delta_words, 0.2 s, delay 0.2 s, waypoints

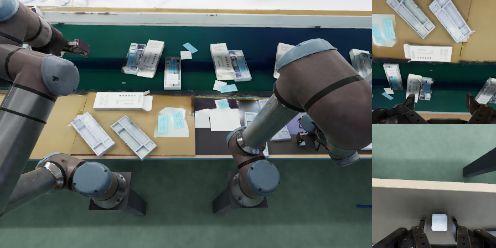R 622 913 412, 0 100 0, -100 0 -5, 46. L -380 494 545, -1 86 50, -100 1 -4, 88. Camera 930, 2 87 49, 100 -2 0

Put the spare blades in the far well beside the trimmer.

R left 2 down 9 tipaway 0
